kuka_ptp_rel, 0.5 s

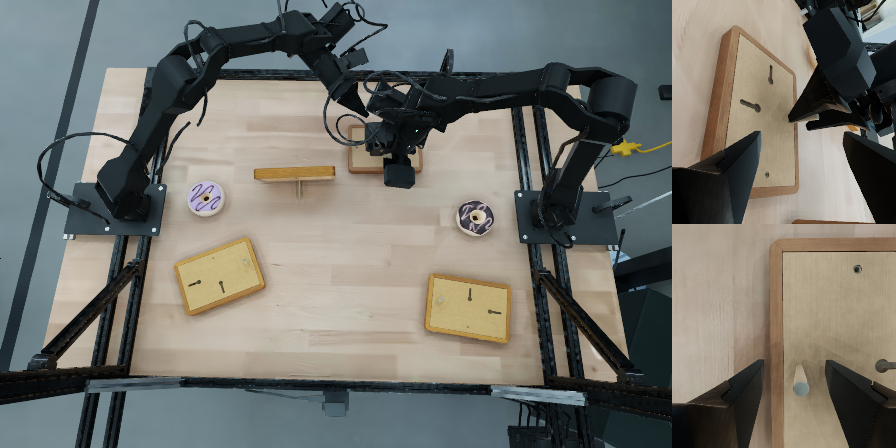R joints -19 104 65 -36 -5 -20, 120 -107 44, 0 26 -97, 100 0 0, 38. L joints 40 143 117 -43 62 4, 212 -51 94, -59 -68 -44, -60 0 80, 51. Camera -299 -6 884, 30 1 -95, 2 -100 -1

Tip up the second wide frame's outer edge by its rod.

R: PTP_REL {A1 -0.69, A2 -0.06, A3 -0.75, A4 0.71, A5 -0.46, A6 -1.45}
R: GRIP(0.0)
L: PTP_REL {A1 -0.04, A2 -0.19, A3 -0.60, A4 0.69, A5 0.05, A6 -0.19}
L: GRIP(52.1)
